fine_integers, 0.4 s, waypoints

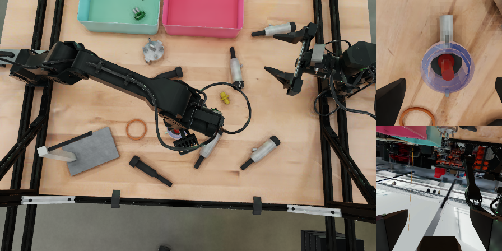R 27 -224 190, 24 97 -1, -96 23 -14, 80. L -151 17 88, 0 0 -100, -91 -41 0, 79. Camera -309 -16 884, 20 0 -98, 4 -100 0
2704,-22440,19010,-11082,12296,9263,7980,-15059,1667,8759,26364,-17078,90,7859

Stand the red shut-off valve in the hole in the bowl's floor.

2724,-22444,19000,-11072,12297,9253,7980,-14966,1808,3984,26237,-17219,8,7980
